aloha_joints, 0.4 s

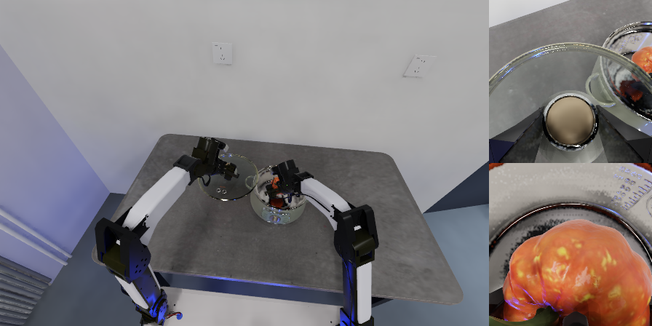R joints 25 121 98 -36 0 0, 483 -85 78, 43 20 -88, 42 -91 0, 65. L joints -19 95 91 -37 7 6, 444 128 251, 63 -35 -69, -48 -88 2, 44. Camera -90 37 855, 68 4 -73, 9 -100 3
[-0.331, 1.665, 1.589, -0.654, 0.124, 0.103, 0.50, 0.437, 2.117, 1.711, -0.626, 0.001, 0.000, 0.74]

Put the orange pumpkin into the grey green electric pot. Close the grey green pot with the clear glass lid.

[-0.329, 1.665, 1.590, -0.656, 0.125, 0.104, 0.00, 0.437, 2.125, 1.682, -0.585, 0.006, 0.004, 0.29]
